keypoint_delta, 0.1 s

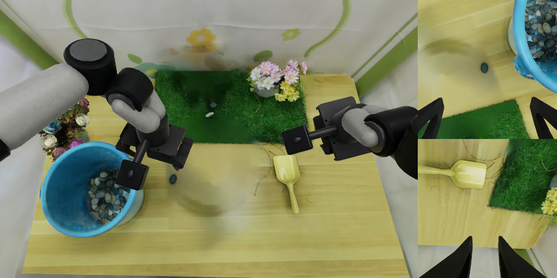R 228 489 170, 0 99 15, -25 -14 96, 26. L -117 516 132, -10 95 -28, -96 -1 28, 89. Camera 731, -1 95 33, 100 2 0

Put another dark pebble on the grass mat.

R500500500499500504501501496 L506533499507500493499497497
